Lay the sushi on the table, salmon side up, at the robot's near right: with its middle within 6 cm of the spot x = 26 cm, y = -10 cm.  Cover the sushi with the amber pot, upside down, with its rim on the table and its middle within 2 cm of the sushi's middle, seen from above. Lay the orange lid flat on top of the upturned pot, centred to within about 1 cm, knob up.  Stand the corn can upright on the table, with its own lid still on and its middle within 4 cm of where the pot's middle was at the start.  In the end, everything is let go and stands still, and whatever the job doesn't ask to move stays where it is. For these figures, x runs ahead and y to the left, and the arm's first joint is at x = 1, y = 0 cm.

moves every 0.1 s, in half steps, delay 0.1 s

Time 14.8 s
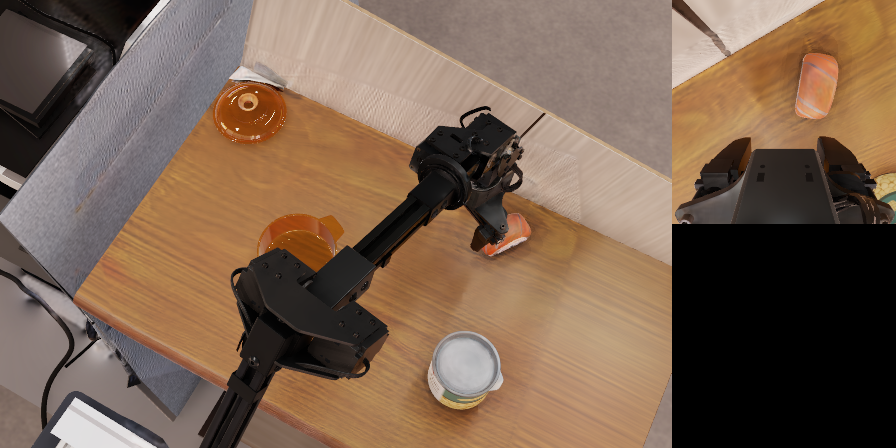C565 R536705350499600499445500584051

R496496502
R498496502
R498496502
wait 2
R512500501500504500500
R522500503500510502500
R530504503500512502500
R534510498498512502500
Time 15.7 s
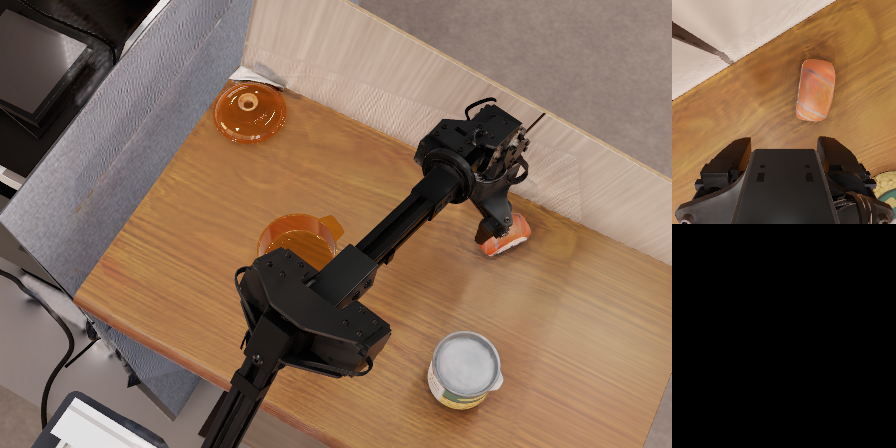C565 R538703351499600500448500586051

R532510496498512502500
R524508499500510500500
R520508499500508500500
R514508499
R514508497498506502500
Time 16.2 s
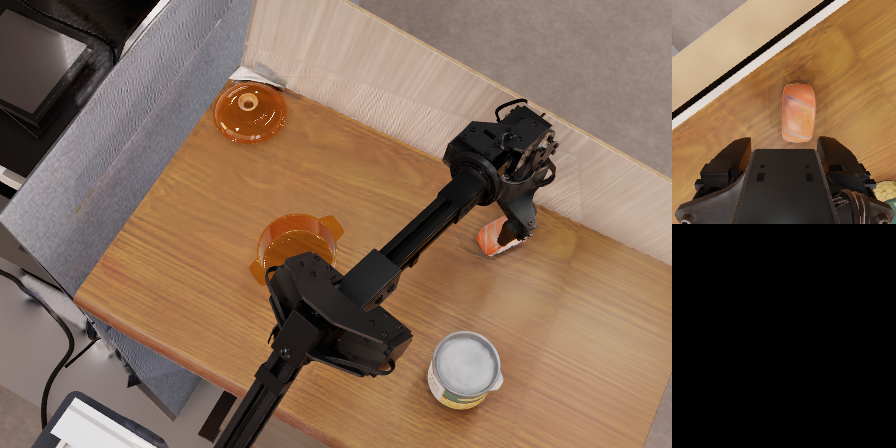C565 R544704351499600500456500590051

R514508497498506502500
R516510497500506500500
R514510497500506502500
R510506498
R504506498
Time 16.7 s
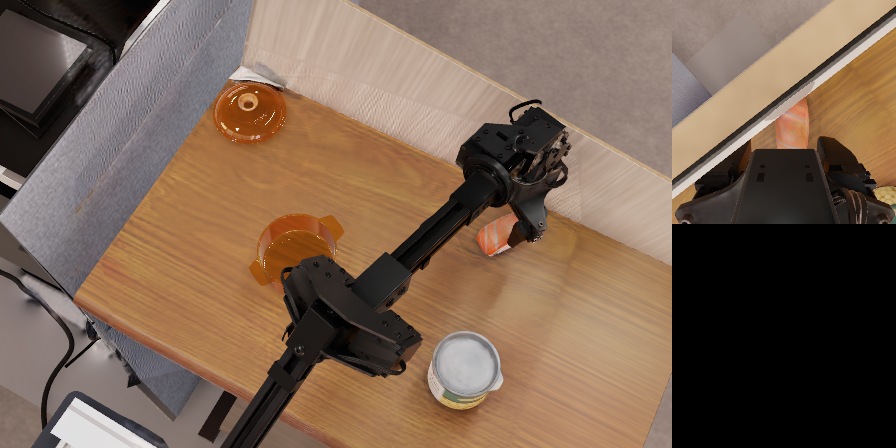C565 R547705351499600499459500591051

R500506498
R500504500
R500506500
R500506500
R500504498
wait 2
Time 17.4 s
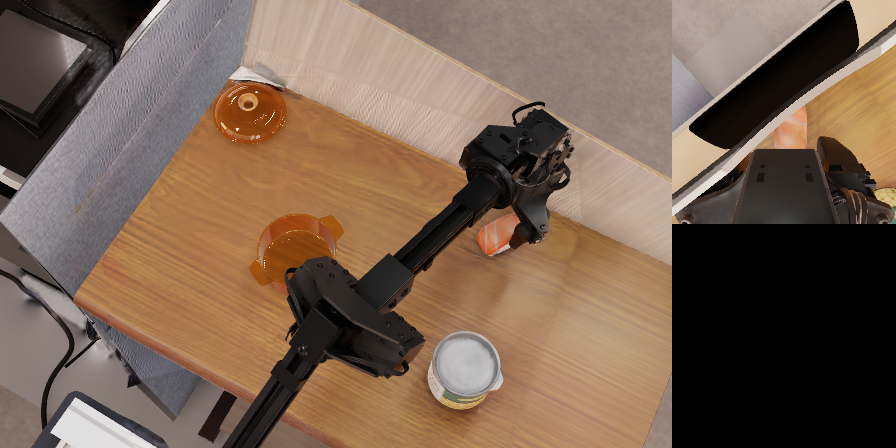C565 R548705351498600499460500592051

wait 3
R500506500
R500510498498498498500
R502514498
R502516496
R504518498
R504520498
R504520498
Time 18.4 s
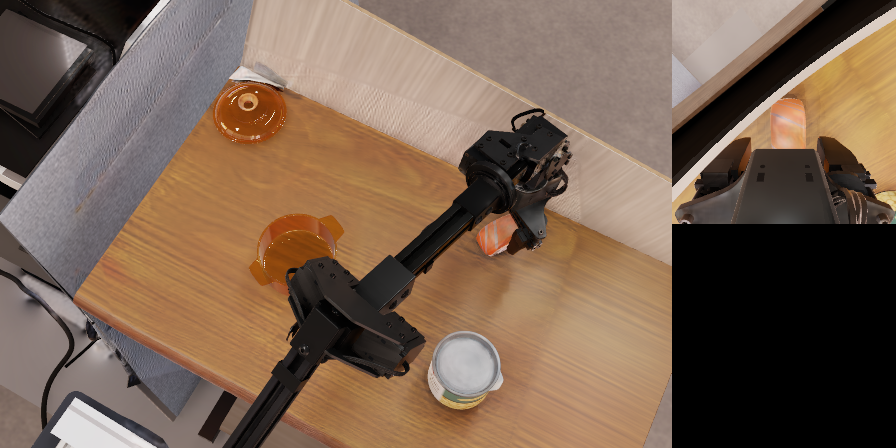C565 R548708350497600498460500592051

R504518498498496498500
R504514498
R504514498
R504514500
R504518500
